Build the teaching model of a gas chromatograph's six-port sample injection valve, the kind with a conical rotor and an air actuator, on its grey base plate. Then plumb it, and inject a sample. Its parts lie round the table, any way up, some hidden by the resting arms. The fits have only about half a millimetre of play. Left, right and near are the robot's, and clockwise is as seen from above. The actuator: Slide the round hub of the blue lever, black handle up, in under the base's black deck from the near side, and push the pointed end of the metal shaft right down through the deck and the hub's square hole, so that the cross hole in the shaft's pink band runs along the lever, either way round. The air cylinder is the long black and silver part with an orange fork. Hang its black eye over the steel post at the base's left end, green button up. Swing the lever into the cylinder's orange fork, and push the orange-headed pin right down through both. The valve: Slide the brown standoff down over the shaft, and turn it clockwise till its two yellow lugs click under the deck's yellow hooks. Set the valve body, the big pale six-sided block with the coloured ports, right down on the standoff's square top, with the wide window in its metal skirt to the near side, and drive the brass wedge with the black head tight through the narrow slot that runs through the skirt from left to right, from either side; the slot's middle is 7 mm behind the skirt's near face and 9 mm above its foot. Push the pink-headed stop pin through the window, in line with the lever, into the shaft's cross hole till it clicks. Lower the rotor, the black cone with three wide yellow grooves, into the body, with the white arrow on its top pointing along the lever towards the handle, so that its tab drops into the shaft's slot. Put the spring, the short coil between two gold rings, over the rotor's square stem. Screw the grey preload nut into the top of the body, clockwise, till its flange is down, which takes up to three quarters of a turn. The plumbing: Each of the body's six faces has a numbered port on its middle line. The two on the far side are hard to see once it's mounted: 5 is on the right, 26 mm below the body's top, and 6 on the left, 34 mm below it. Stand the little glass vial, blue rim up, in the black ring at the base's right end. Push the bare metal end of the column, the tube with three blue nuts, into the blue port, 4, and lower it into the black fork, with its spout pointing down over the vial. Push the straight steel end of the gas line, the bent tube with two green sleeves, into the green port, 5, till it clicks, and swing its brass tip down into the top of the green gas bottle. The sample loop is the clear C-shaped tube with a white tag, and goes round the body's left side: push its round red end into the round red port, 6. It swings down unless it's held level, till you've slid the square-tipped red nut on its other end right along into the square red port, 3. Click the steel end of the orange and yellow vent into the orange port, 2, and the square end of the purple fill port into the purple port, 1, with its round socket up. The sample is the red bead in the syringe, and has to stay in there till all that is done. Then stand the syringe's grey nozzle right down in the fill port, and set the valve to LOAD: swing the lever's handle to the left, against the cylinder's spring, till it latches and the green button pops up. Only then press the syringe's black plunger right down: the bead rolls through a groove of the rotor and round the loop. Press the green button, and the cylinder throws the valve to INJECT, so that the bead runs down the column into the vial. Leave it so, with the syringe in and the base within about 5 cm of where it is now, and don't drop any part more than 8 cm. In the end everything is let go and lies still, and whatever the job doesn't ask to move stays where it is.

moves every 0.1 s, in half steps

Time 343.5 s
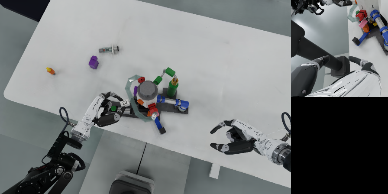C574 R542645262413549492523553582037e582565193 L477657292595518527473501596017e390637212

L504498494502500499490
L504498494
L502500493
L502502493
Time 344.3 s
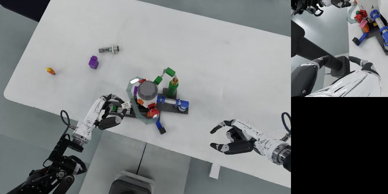C574 R542645262413549492523553582037e582565193 L478657290595518527473500596017e391637211

L502500493
L503502495
L503502497e507502489
hold
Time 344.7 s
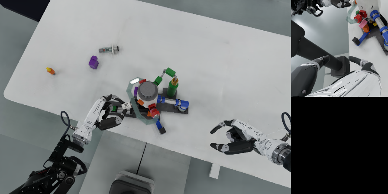C574 R542645262413549492523553582037e582565193 L478657289595518527472500596017e392637210

L501502497
hold
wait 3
R482500510506504504500
R462500519513506506500
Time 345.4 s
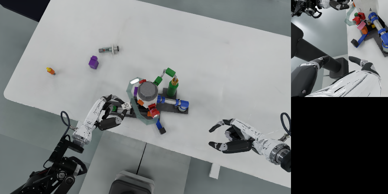C574 R542645263413549495524552582037e582565193 L478657289595517527472500596017e392637210

R434506528520506510514
R417514536523508513514
R410532534523506513509
R411542532523506513505
